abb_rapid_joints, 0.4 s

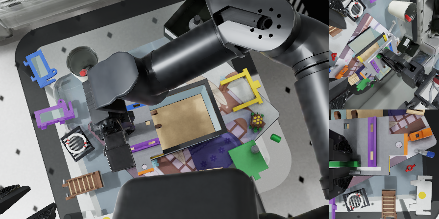R joints -95 -7 119 -96 -1 0 60, 317 71 178, -9 1 -100, 3 100 1, 11. L joints 50 34 41 -137 41 49 -60, 225 257 265, 34 -78 -52, -63 -60 49, 82. Camera 130 16 1174, 20 -7 -98, -33 -94 0
T_ROB_R: MoveAbsJ [-94.5,-7.2,119.2,-96.1,-0.9,-0.2,59.6], vmax, fine, tool0;
T_ROB_R: g_MoveTo 10.6;
T_ROB_L: MoveAbsJ [49.7,34.4,41.4,-137.0,40.7,49.0,-59.8], vmax, fine, tool0;
T_ROB_L: g_MoveTo 82.4;

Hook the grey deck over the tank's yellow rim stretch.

T_ROB_R: MoveAbsJ [-91.3,-8.2,116.4,-94.2,3.2,-3.7,62.4], vmax, fine, tool0;
T_ROB_R: g_MoveTo 0.0;
